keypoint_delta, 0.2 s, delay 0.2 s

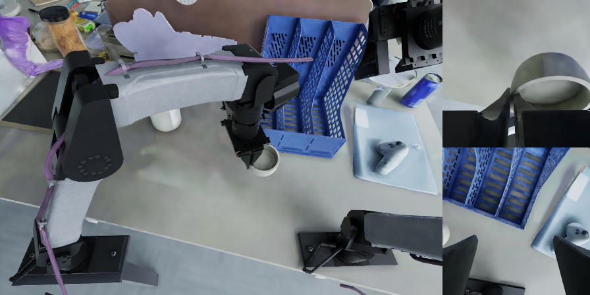R 312 257 363, -12 75 65, 97 -4 22, 87. L 74 463 272, 5 100 5, 96 -6 29, 3. Camera 555, 2 83 56, 100 -2 0

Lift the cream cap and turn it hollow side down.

R482518479464470498441448551 L457463491544480549552487562
